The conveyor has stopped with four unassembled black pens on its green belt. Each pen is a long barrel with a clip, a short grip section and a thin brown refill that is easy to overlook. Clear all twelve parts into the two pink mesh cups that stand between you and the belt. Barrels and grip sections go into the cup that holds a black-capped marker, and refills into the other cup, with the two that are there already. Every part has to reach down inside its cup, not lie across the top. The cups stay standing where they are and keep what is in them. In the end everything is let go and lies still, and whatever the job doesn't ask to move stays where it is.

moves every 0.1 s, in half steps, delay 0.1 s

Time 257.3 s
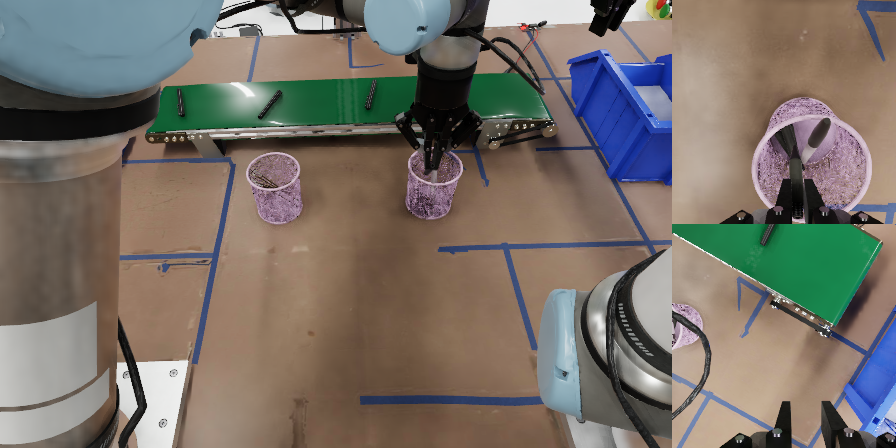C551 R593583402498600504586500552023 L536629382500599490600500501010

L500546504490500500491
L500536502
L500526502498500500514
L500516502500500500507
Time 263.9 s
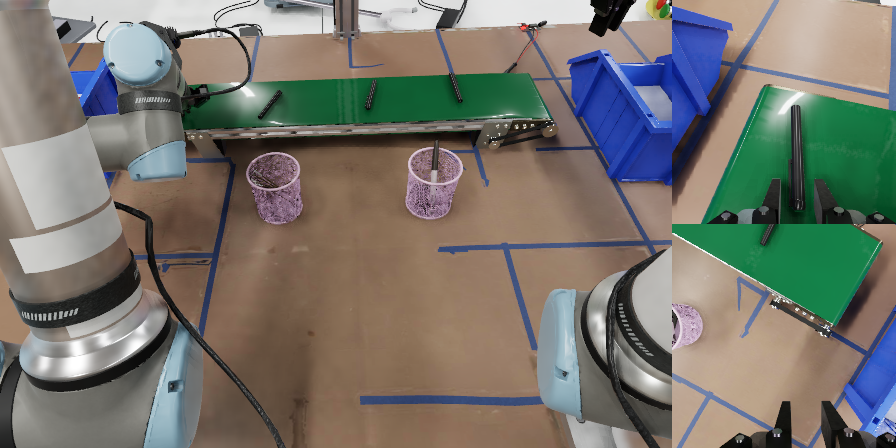C551 R593583402498600504586500552023 L420633432481573565596500528025

L498506506500500500476
L500502504500500500476
L500502502500500500476
hold
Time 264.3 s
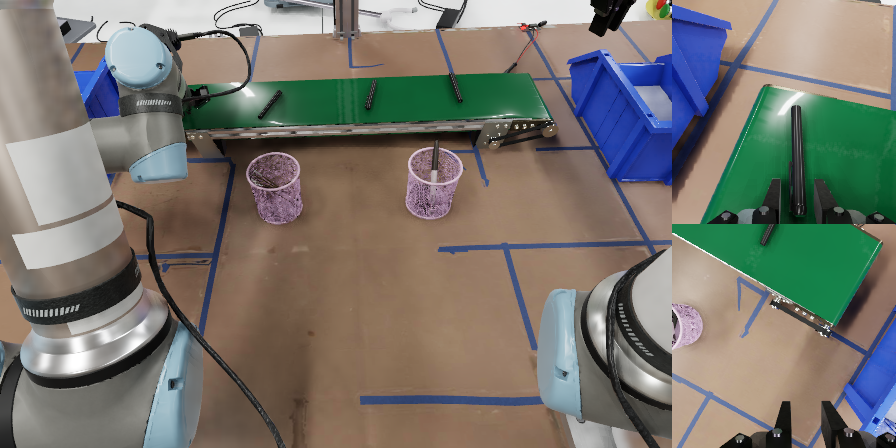C551 R593583402498600504586500552023 L420634433481573566596500528018

L502490500498500500488
L502474500498500500488
L520440492488514502488
L540408484478526506490
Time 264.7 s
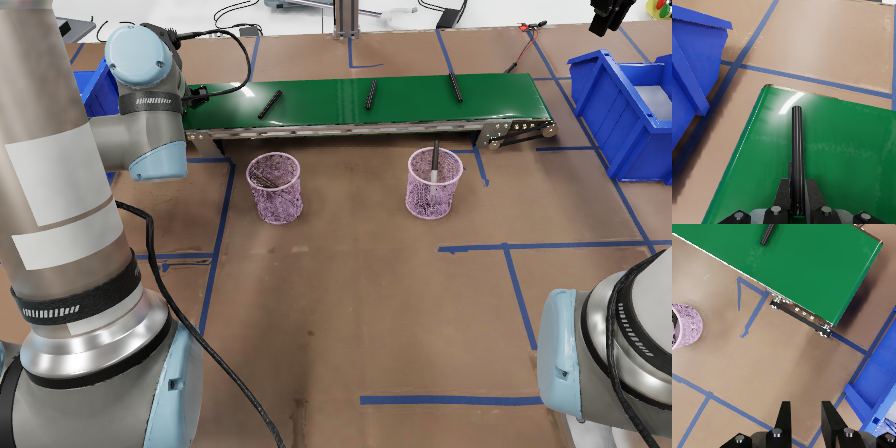C551 R593583402498600504586500552023 L420633433481574565596500528012

L574386467470540508490
L600376453464546508490
L623374441460550510490
L602404451470540508490
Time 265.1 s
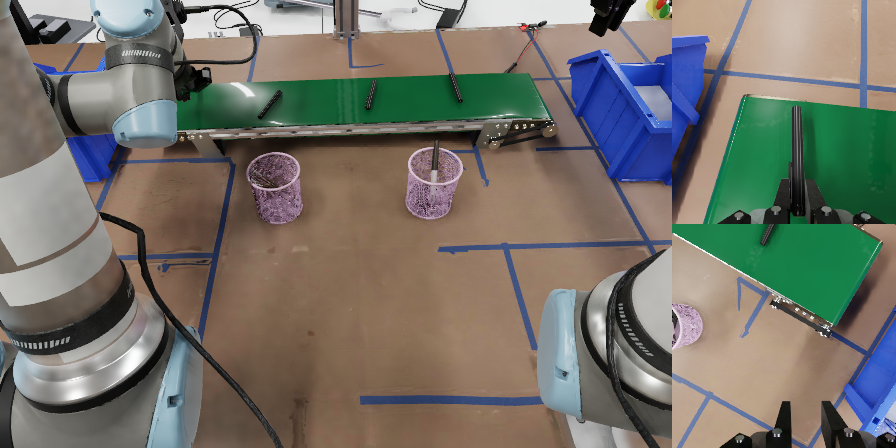C551 R593583402498600504586500552023 L427622430487580558599505514012

L609406445468540508490
L611410445468542508490
L621408441464546508490
L596426453472538506490
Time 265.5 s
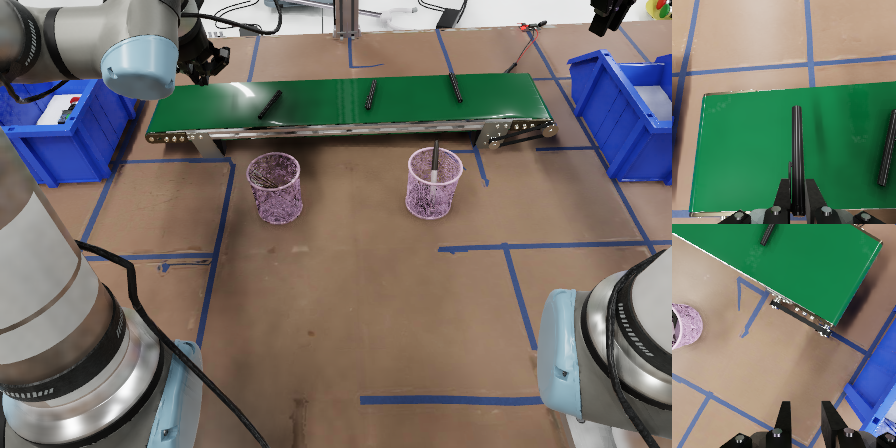C551 R593583402498600504586500552023 L442609423494588547599510493012

L568446465480526504490
L540466480488516502490
L520482490494508500490
L510488496
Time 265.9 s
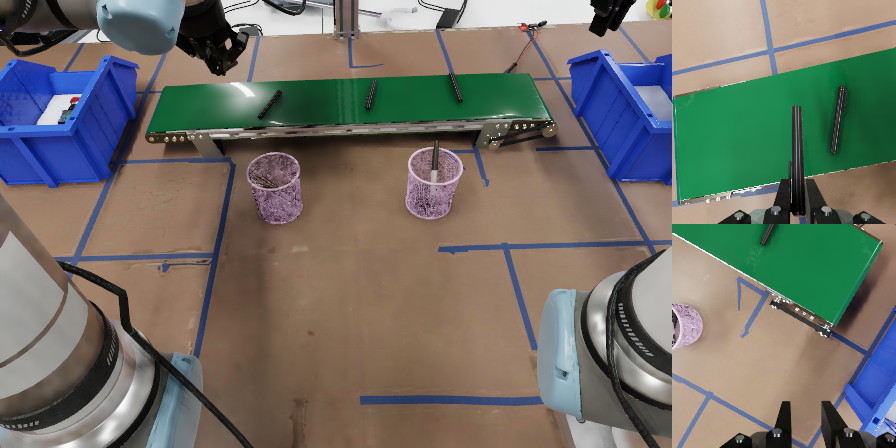C551 R593583402498600504586500552023 L449604419497592540598511482012

L506492498
L504494500
hold
hold
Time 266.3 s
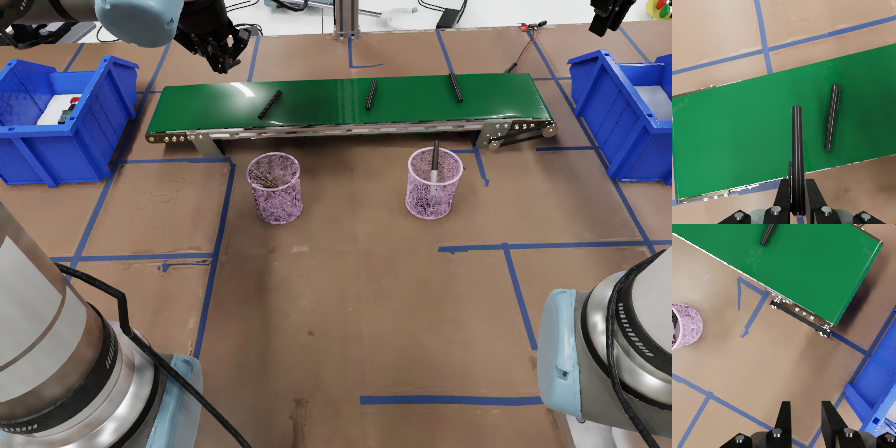C551 R593583402498600504586500552023 L450603418498592539598510481012

hold
L520504500498502500490
L576510493490512500490
L660518480478526500490
L750528452464542502490
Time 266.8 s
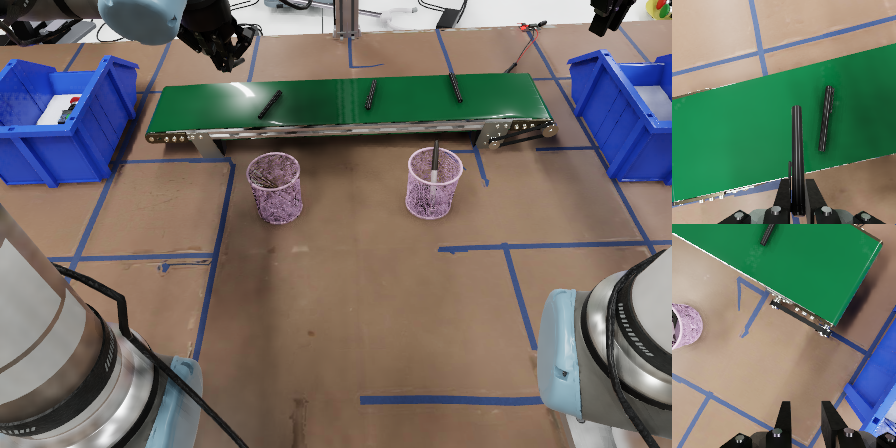C551 R593583402498600504586500552023 L454603418499593538597510479012

L720526454468538502490
L775530415460548504490
L707524428470536504490
L753528386464544508490
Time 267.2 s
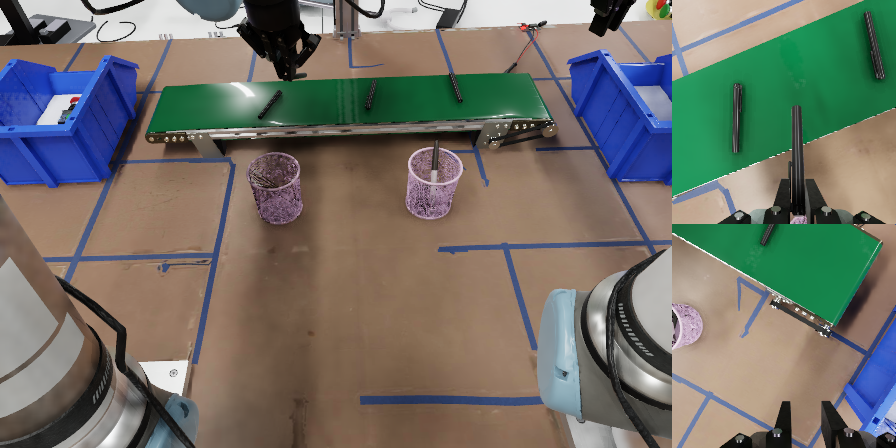C551 R593583402498600504586500552023 L485606411504597523591506459012

L691522406472534506490
L729524362466542512490
L673520390474532510490
L695522356470538514490
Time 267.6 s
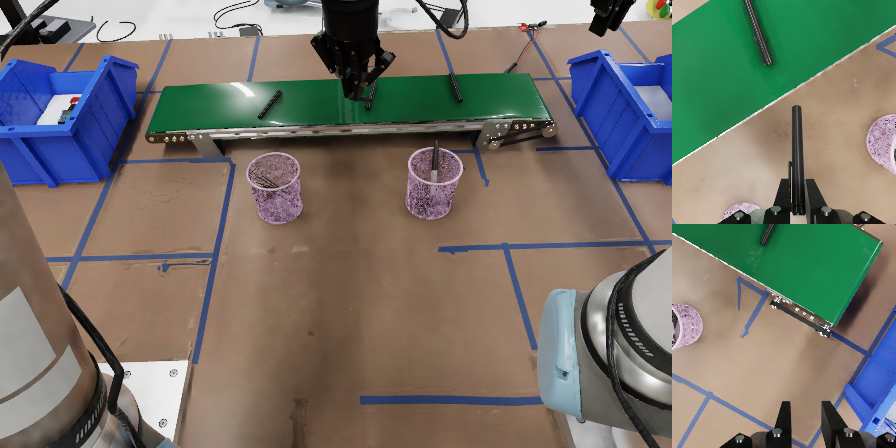C551 R593583402498600504586500552023 L508608400503599511584503446012

L687520344472538514490
L661518354476534514490
L615514389482524510490
L569510429488514508490
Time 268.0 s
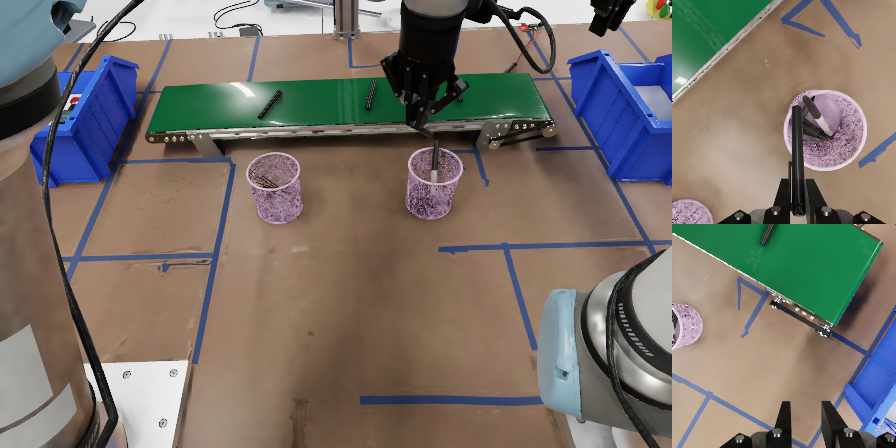C551 R593583402498600504586500552023 L530610384499600500575501434012

L536508462494508504490
L516506482
L506506492
L502506496
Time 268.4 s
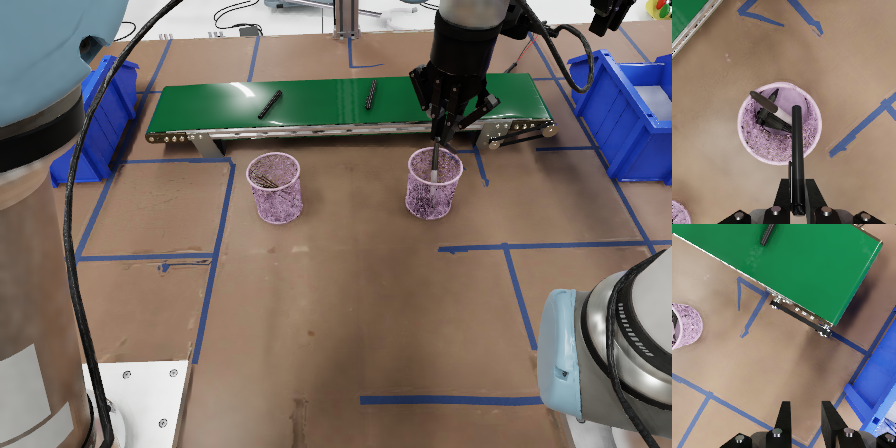C551 R593583402498600504586500552023 L537610377497600497572500430012

L500504498
hold
hold
hold
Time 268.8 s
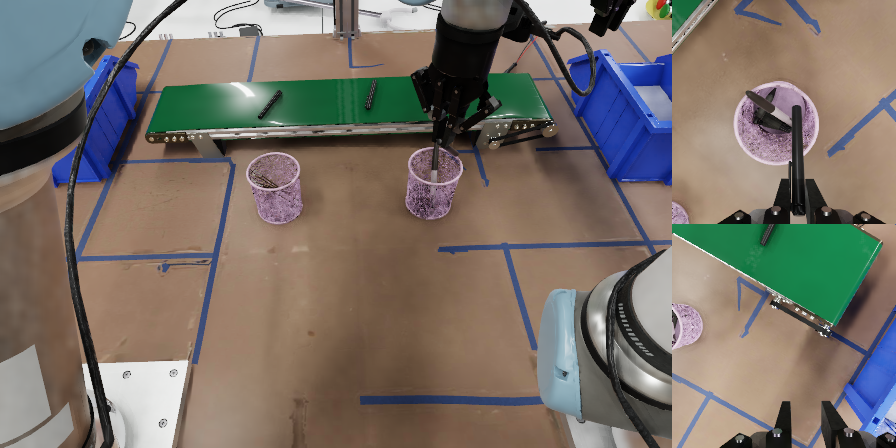C551 R593583402498600504586500552023 L537611376496600496572500430012

hold
L498512502496498504490
L498524504494498506490
L496536504492498508490
L498534506492500508490
L500536508490500512490
L504538508486500514490
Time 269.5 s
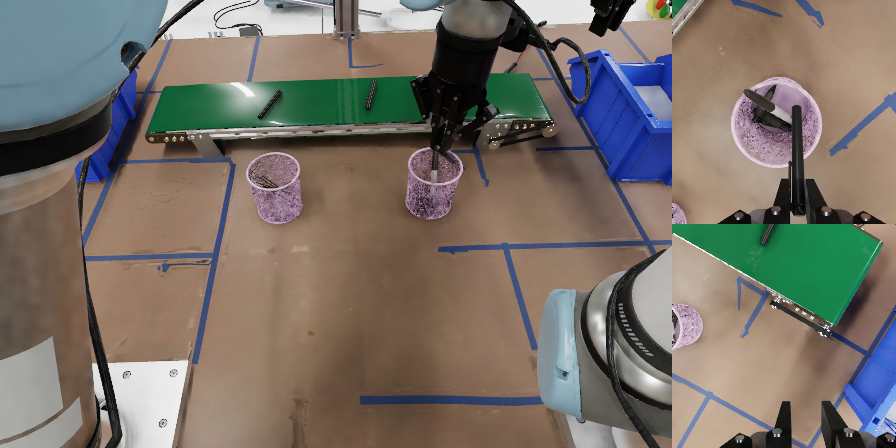C551 R593583402498600504586500552023 L537614377493600493572500430012

L506540510482500516490
L508534510484500516490
L508536510484500516490
L508538510484500516490
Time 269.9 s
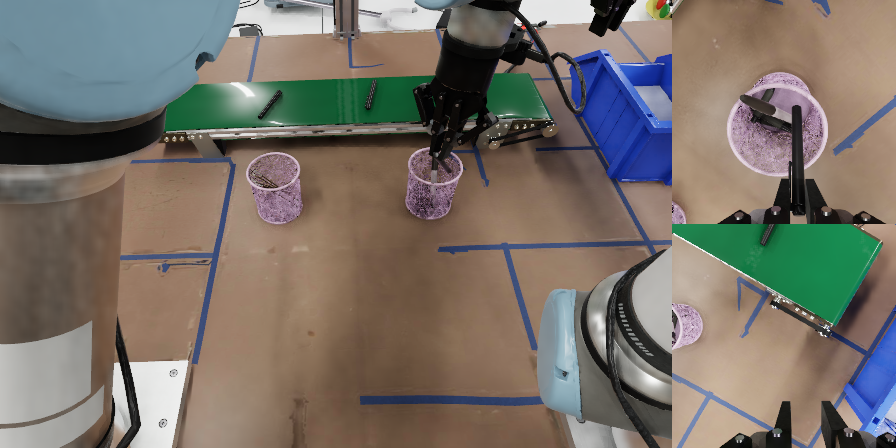C551 R593583402498600504586500552023 L537620378486598486572500430012

L510540510484500516490
L508534508488500512490
L506536506492500508490
L504538504494500506490
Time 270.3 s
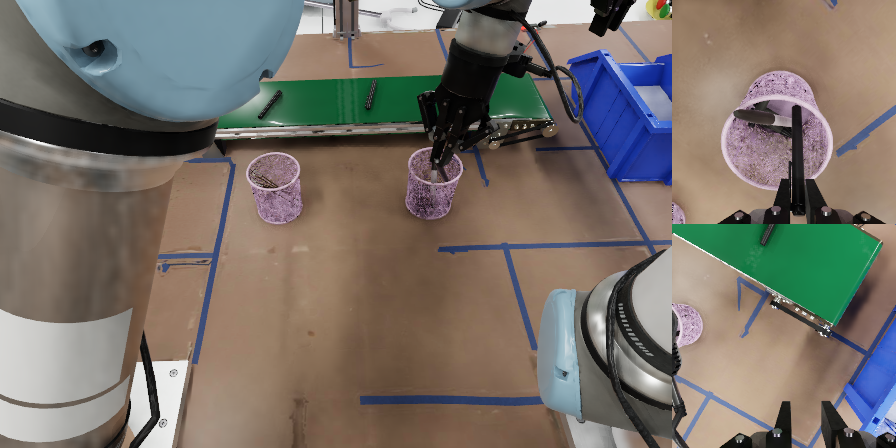C551 R593583402498600504586500552023 L538624379481596481572500430012

L502536502
L502528502498500502514
L502518500500500500507
L502508502500500500507
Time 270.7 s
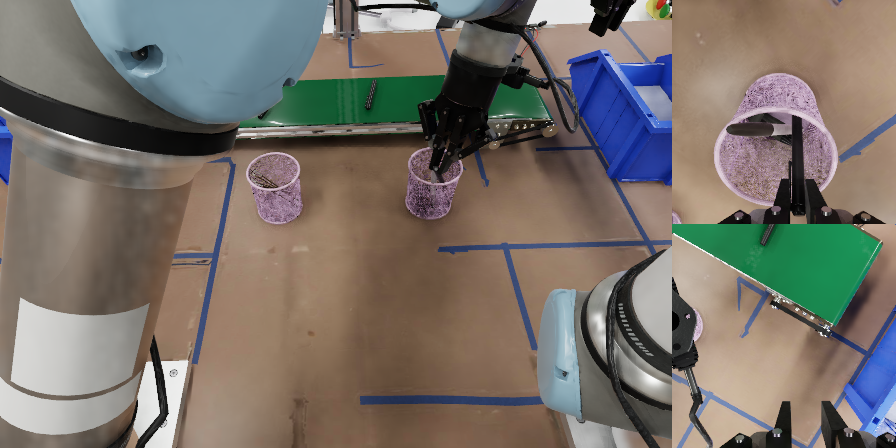C551 R593583402498600504586500552023 L538628379479595479572500430012

L502504500500500500507
L500484500
L500466500
L496454504514494492500
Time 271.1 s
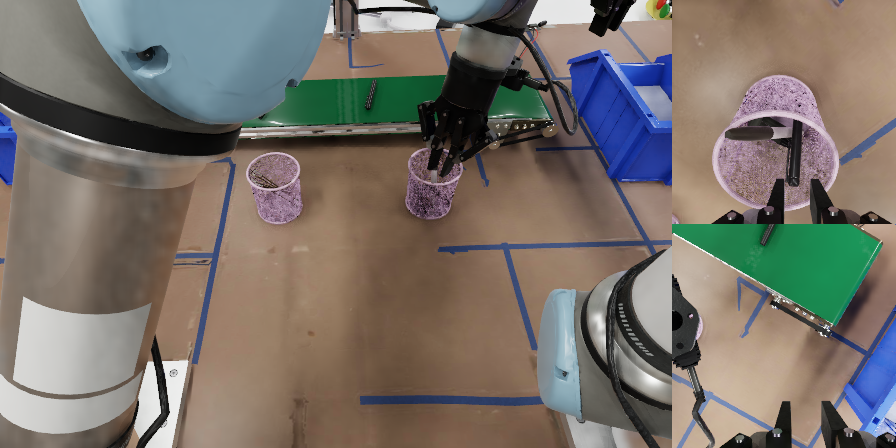C551 R593583402498600504586500552023 L538628379479595478572500430019

L490446510528488482500
L476444520542484474500
L464446528550480470500
L454448534554478465500
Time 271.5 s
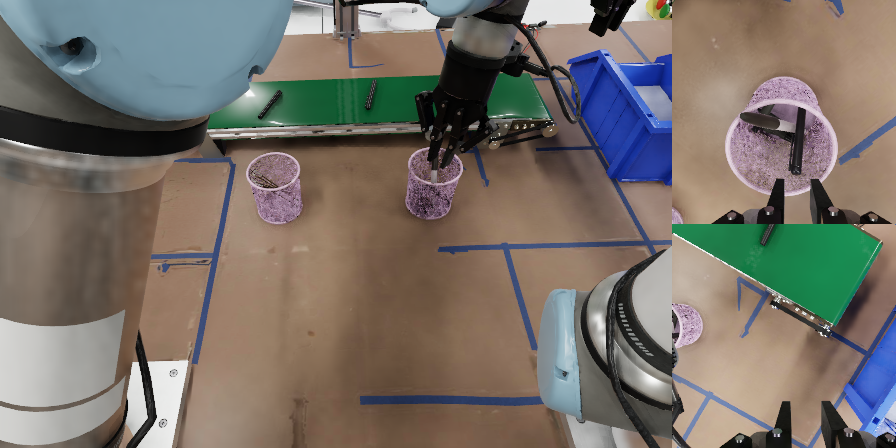C551 R593583402498600504586500552023 L537623380487599489575502434019

L450450536556476465500
L448452536556476463500
L448454536556476463500
L450454534556476463500
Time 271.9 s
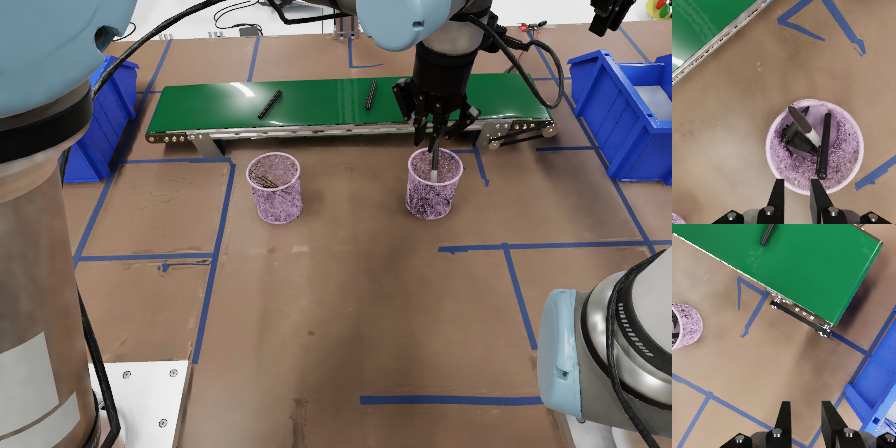C551 R593583402498600504586500552023 L532618384500600508581505441019

L452456532556476463500
L464466524544482474500
L474474516530488482500
L484482508518494490500
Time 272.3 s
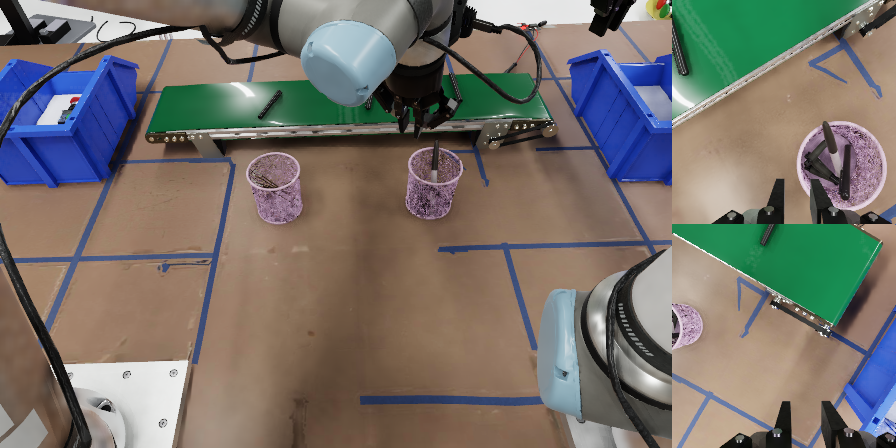C551 R593583402498600504586500552023 L527614388512595530586505450019

L490488504508496494500
L494492504
L496494502
L498496502
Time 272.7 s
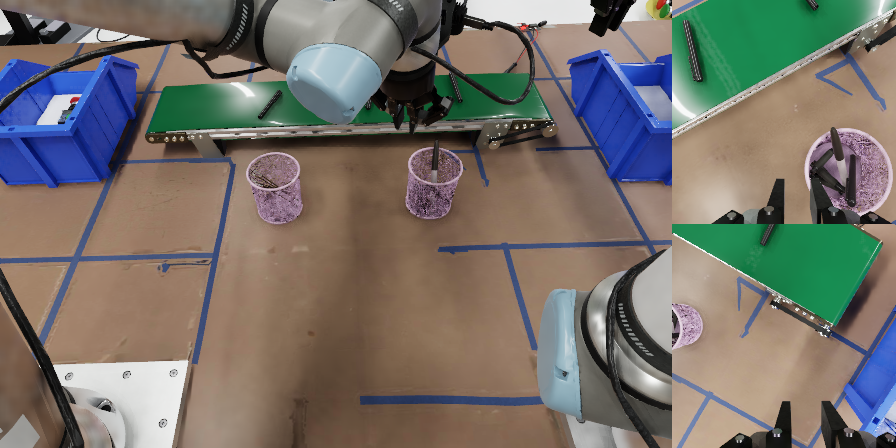C551 R593583402498600504586500552023 L525612389514593535587505452019

hold
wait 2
L496506508
L476516532502498496500
L447534567504496492500
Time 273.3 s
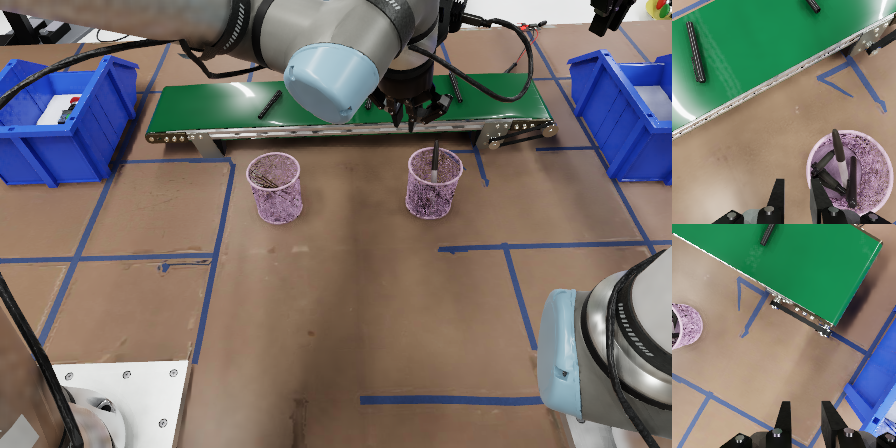C551 R593583402498600504586500552023 L525612389515592536588504452019

L409554603510494486500
L369568633514490482500
L329576652520488478500
L295578656524488478500
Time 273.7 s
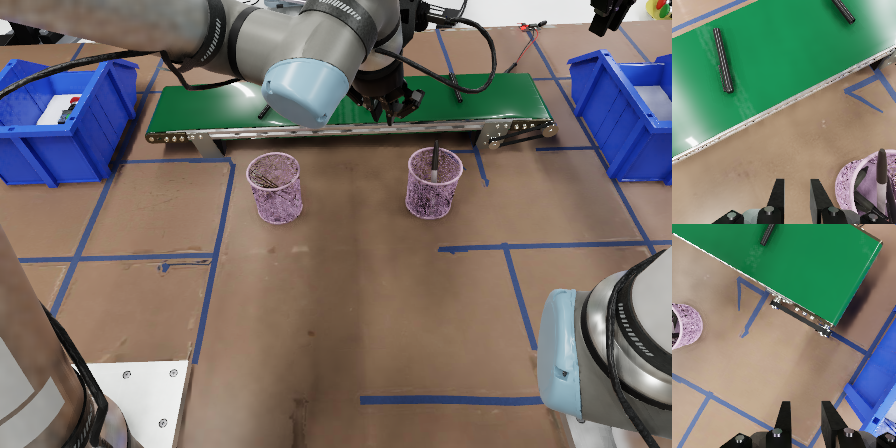C551 R593583402498600504586500552023 L513618403519590540590501455019

L333560620520490484500
L317554608524490484500
L307546594526490488500
L293540584530490490500
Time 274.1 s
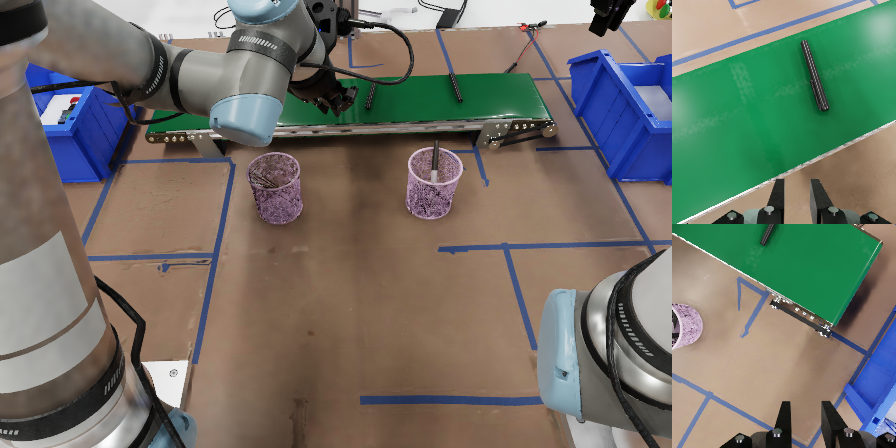C551 R593583402498600504586500552023 L494624417524584548591498459019

L295534570532490492500
L316524550528492494500
L360516531522494496500
L408510517514496498500
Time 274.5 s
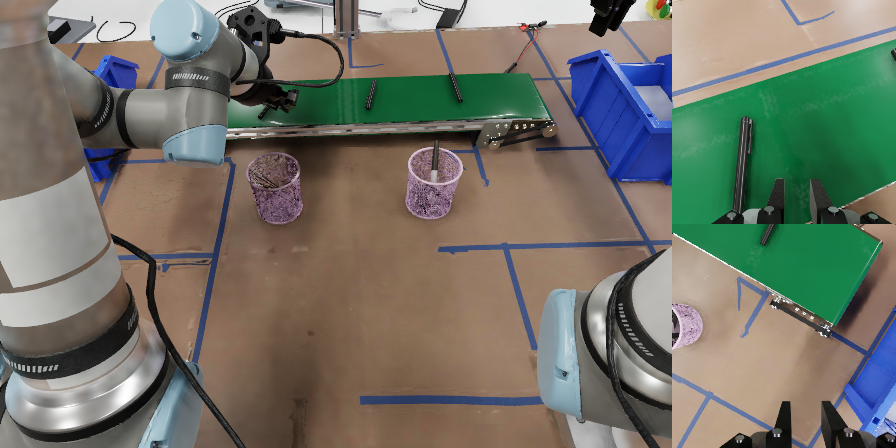C551 R593583402498600504586500552023 L470628426525576559593498463019

L446508509508498500500
L472506504
L488506500
L494504500
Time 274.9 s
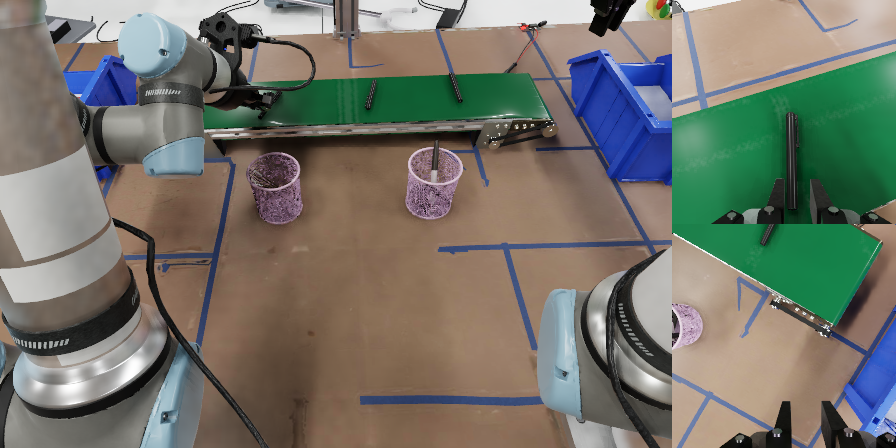C551 R593583402498600504586500552023 L461629428525573563593500464019

L498504500
hold
hold
hold
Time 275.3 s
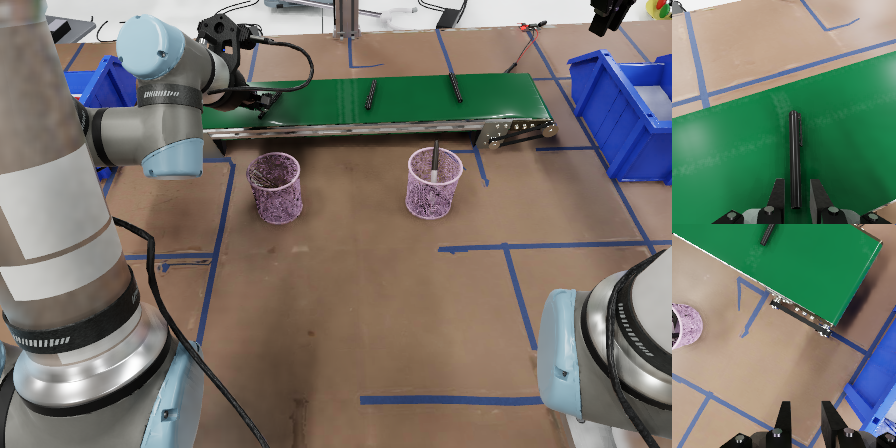C551 R593583402498600504586500552023 L461629428525573563593500464019

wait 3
L502510504
L504520510
L504524512
L504528512
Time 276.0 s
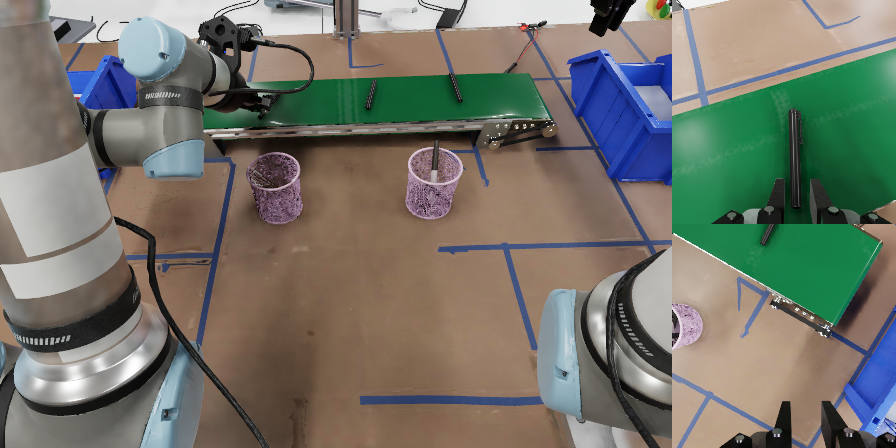C551 R593583402498600504586500552023 L461631428525574563593500464019

L504528512
L504520510
L502512506
L502506504502502500481
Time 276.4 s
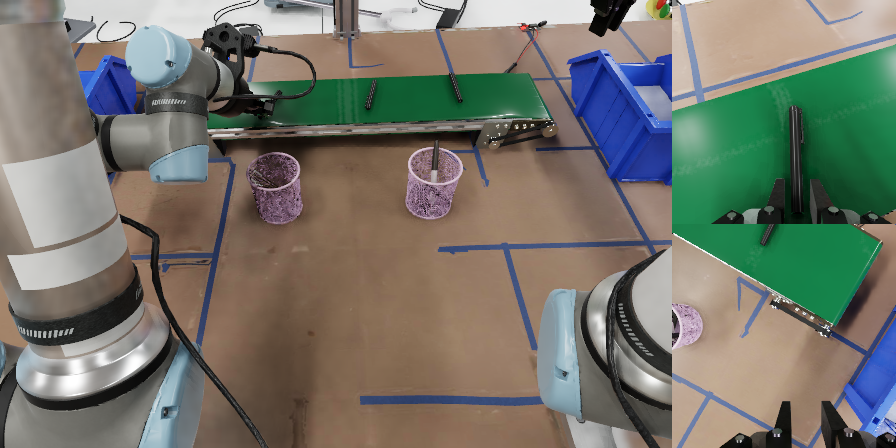C551 R593583402498600504586500552023 L461634429525574563593500464019

L502502502502502500481
L500502502500502500481
hold
L500488500500500500491
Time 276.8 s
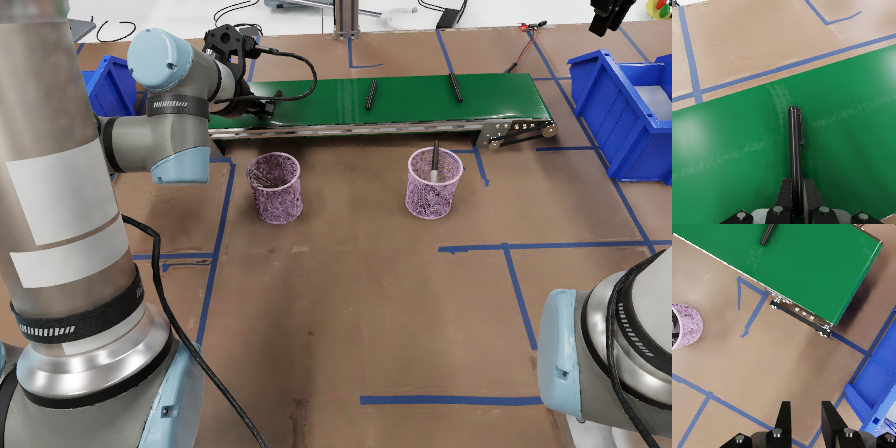C551 R593583402498600504586500552023 L461634430525573563593500463010

L500472500500500500491
L512446490486506508491
L526422480474514516491
L556408459464520524491
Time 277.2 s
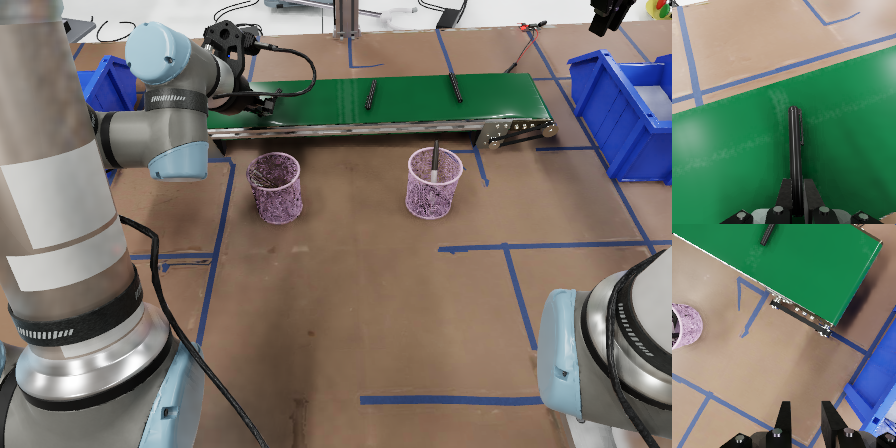C551 R593583402498600504586500552023 L462632429525575562593500462010

L581400439456524530491
L597400427452526532491
L607400419450528534491
L605406419448530534491
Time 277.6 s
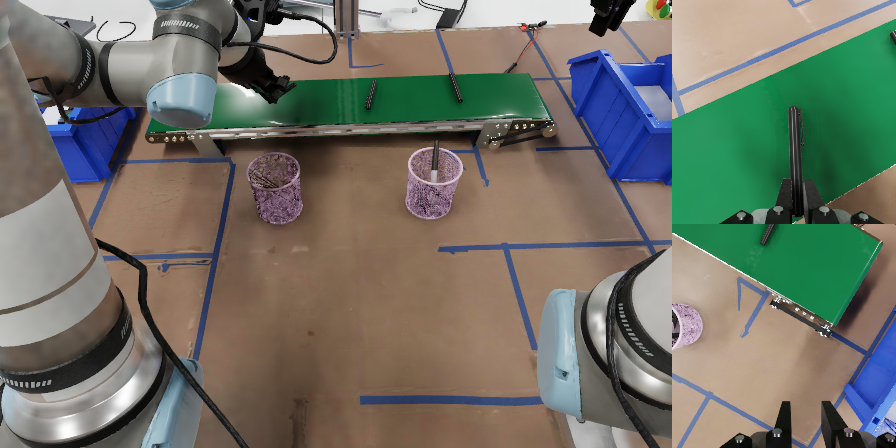C551 R593583402498600504586500552023 L470622424521587545589503454010

L601410419448530534491
L575432439460522526491
L550450458474516518491
L528468474486508510491
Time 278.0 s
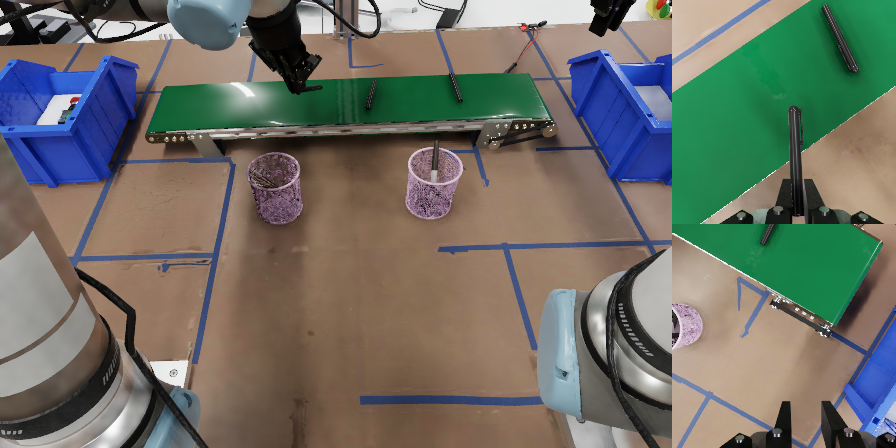C551 R593583402498600504586500552023 L482612415513596524582503443010

L514482486492504506491
L506490494
L502494498
hold
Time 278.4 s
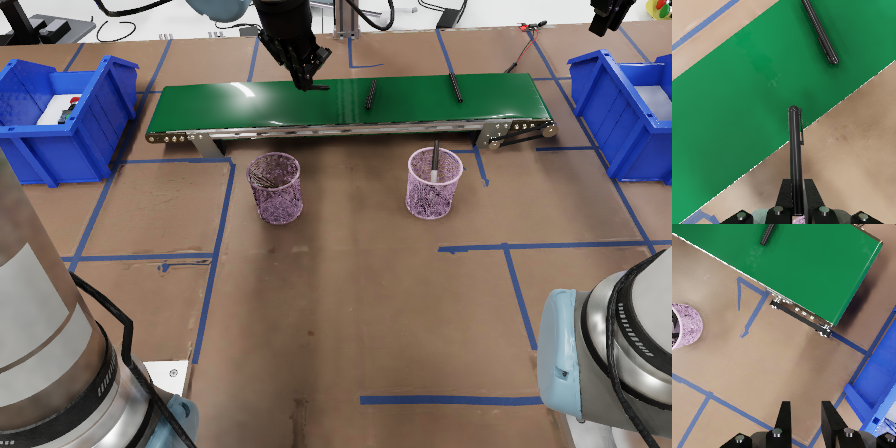C551 R593583402498600504586500552023 L484609413510598519580503441010

hold
hold
L526502490498502500491
L592502463488506502491
L677502416478512508491
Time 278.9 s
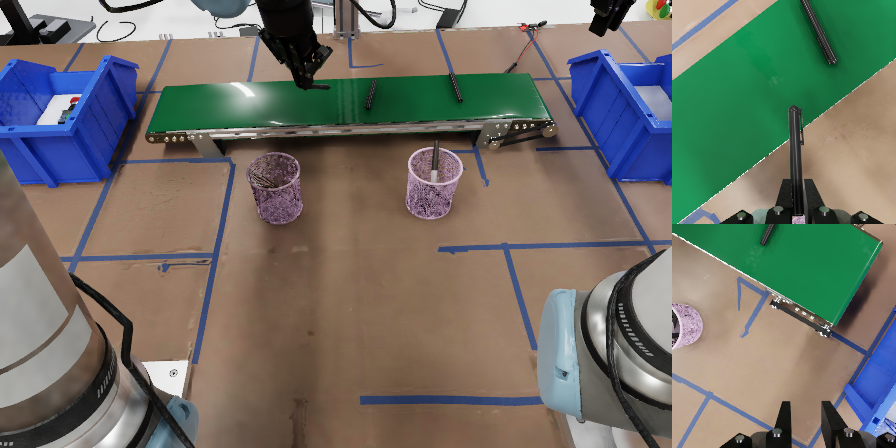C551 R593583402498600504586500552023 L486609413510598519580503440010

L753500360468516514491
L719500372472514514491
L738498334470516520491
L671498372478512516491
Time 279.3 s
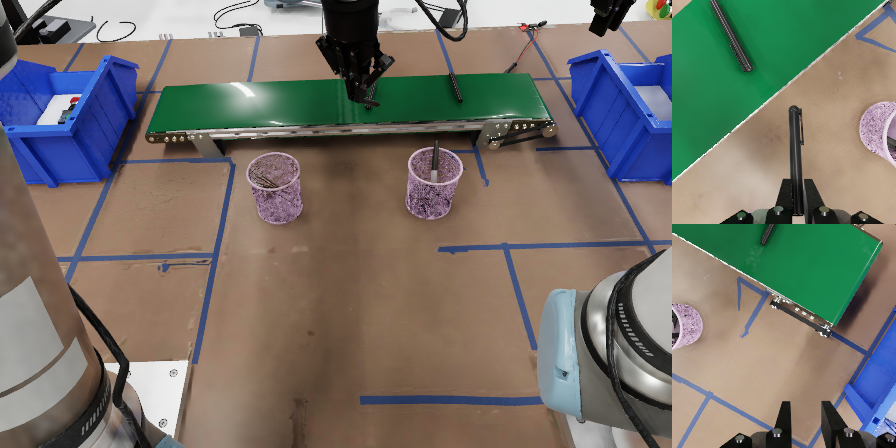C551 R593583402498600504586500552023 L513609398505600506576500435010

L671498352480514518491
L641498369484512516491
L601498399488508512491
L565498433492506508491
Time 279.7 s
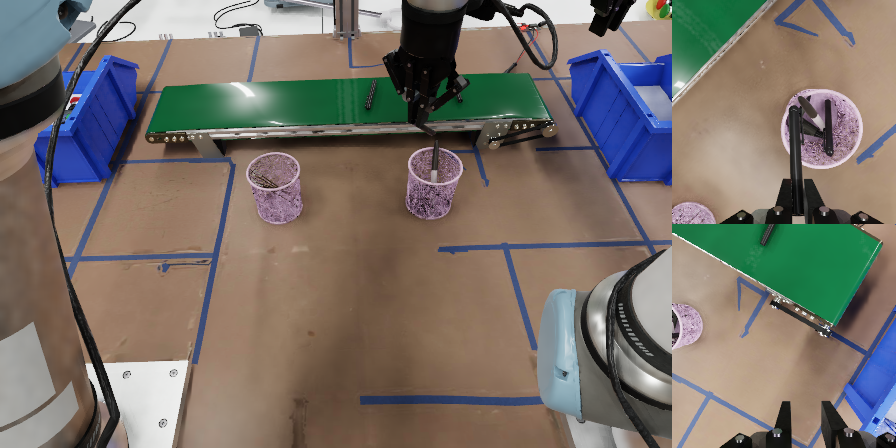C551 R593583402498600504586500552023 L532608382498600498573500431010

L534500464496504504491
L516500482
L508502492
L504502496
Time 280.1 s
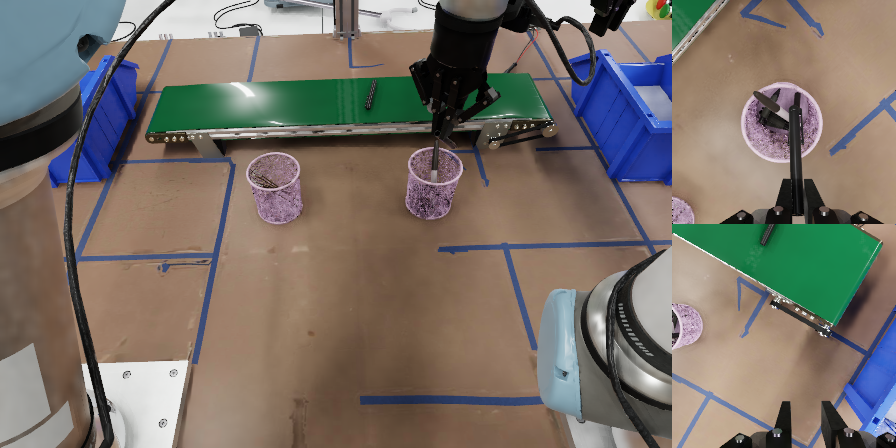C551 R593583402498600504586500552023 L536608377496600496572500430010

hold
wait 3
L500512502498498502491
L500524502
L500536504496498504491
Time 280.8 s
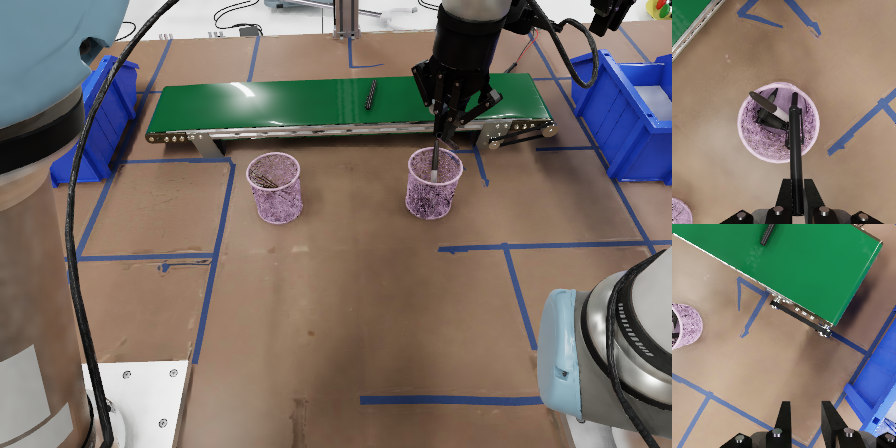C551 R593583402498600504586500552023 L537609377496600496572500430010

L502542504
L502536504
L502536506492500508491
L504538506488500512491
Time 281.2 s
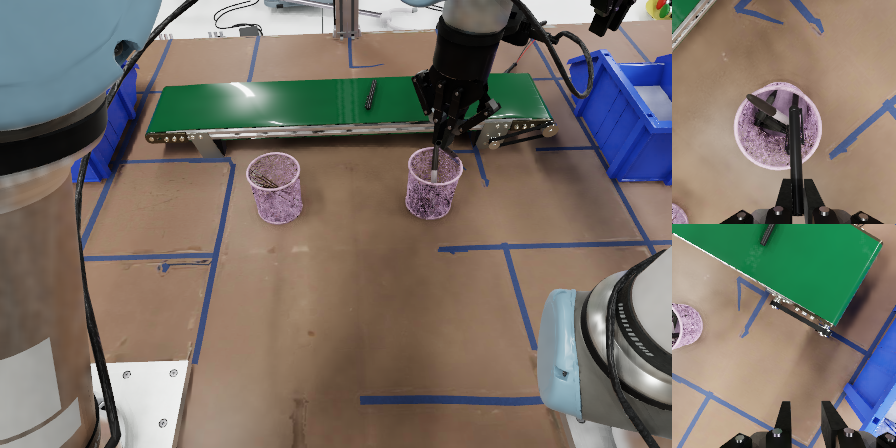C551 R593583402498600504586500552023 L537613378495600495572500431010

L506540508484500516491
L508538510482500516491
L508540510482500518491
L510542510482500518491
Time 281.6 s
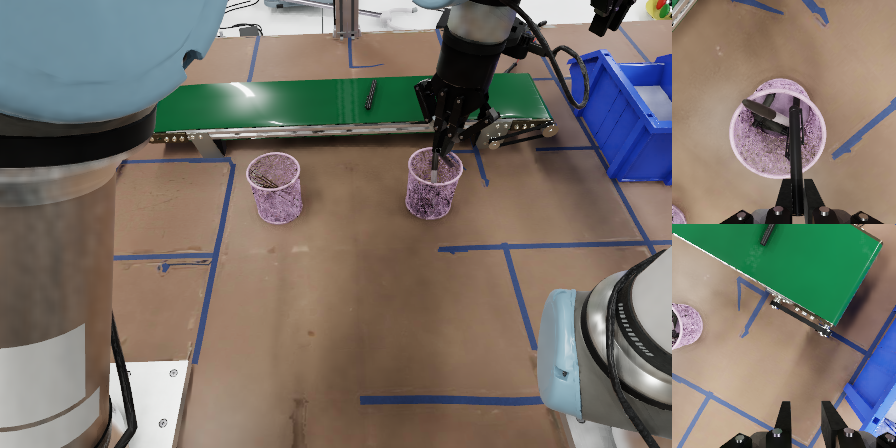C551 R593583402498600504586500552023 L538618378489599489572500431010

L510542510482500518491
L508540508482500516491
L506542506486500512491
L504542504492500508491
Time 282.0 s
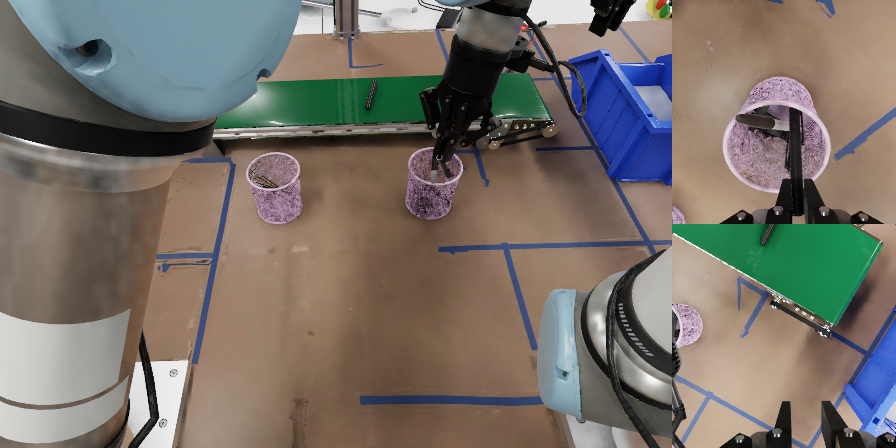C551 R593583402498600504586500552023 L539623380482597482572500431010

L502542502496500506491
L500532502498500502514
L500522502500500502507
L500512500500500500507
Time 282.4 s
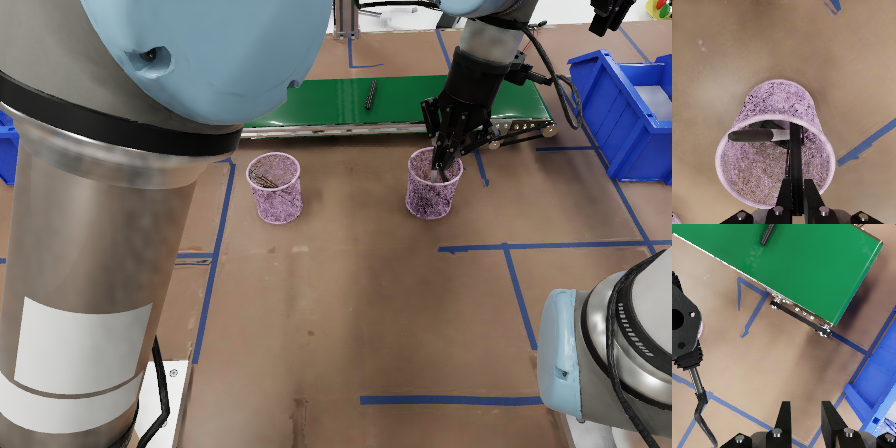C551 R593583402498600504586500552023 L540627380480596479572500431010

L498506500500500500507
L498486500
L498468500
L476426502510490492513
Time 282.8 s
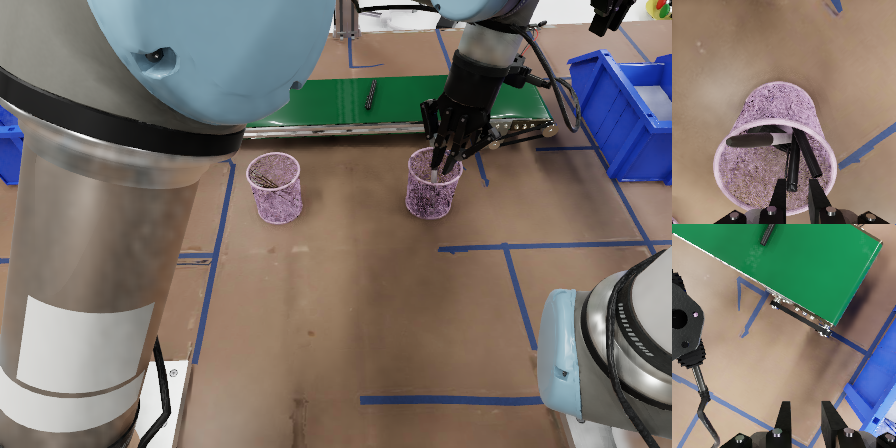C551 R593583402498600504586500552023 L539628380480596479572500431017

L456386508522480484513
L420370515532470478540
L390366519538464472540
L404398517532472478540
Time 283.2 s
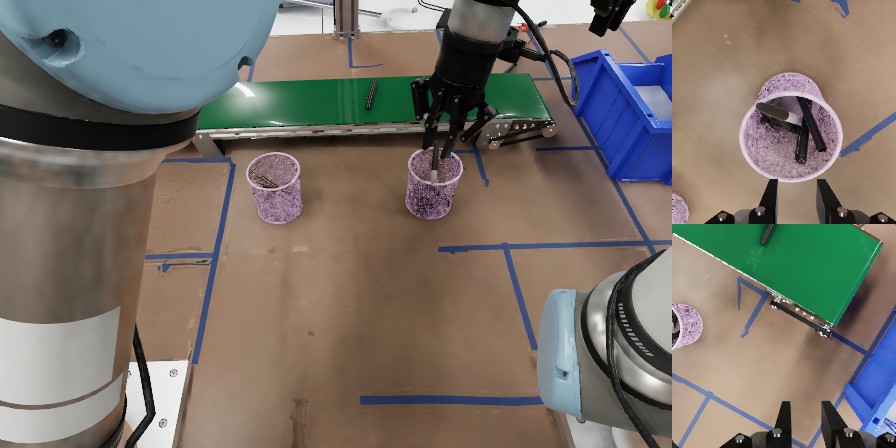C551 R593583402498600504586500552023 L535618381486598485576501436029

L428432511522480484540
L458460506514488490540
L478480502506494494532
L490488500504496498522
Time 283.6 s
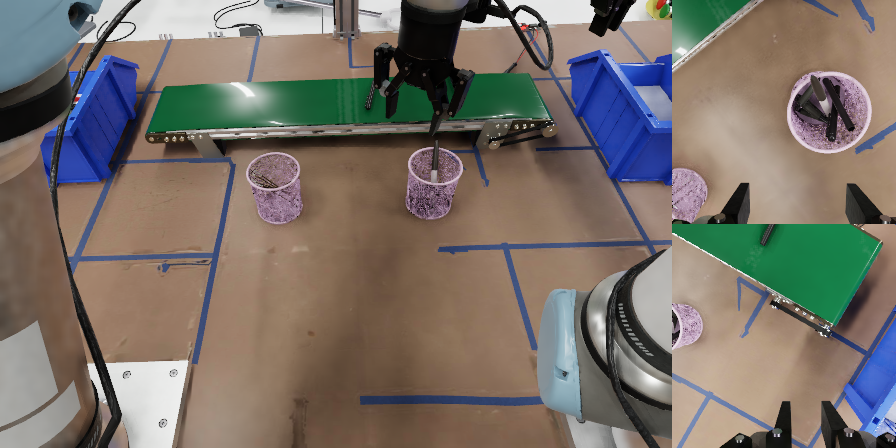C551 R593583402498600504586500552023 L525608383495600494582501443068

L496494500502498498519
L498496500500500500505
hold
hold
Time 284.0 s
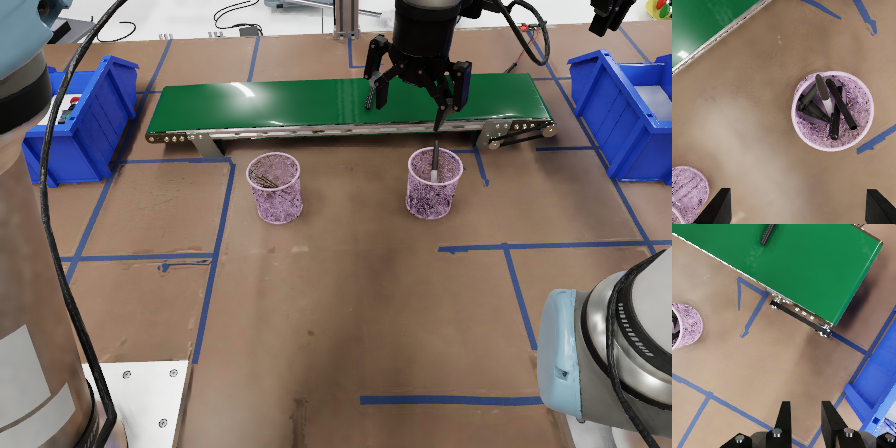C551 R593583402498600504586500552023 L524607383496600495583501444089

hold
hold
hold
hold
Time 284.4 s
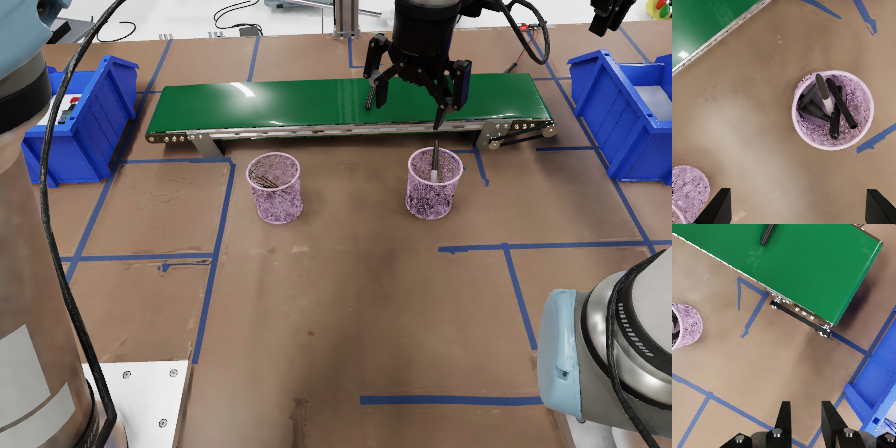C551 R593583402498600504586500552023 L524607383496600495583501444089

hold
hold
hold
hold
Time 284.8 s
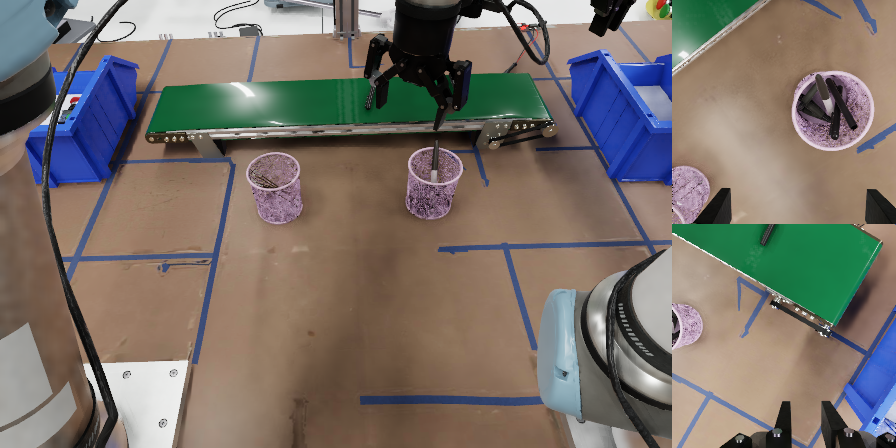C551 R593583402498600504586500552023 L524607383495600495583501444089

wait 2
L488496508
L456486528502498498500
L409474557502496496500
L347456585502496494500
L287442606504494492500
L317450586502496494500
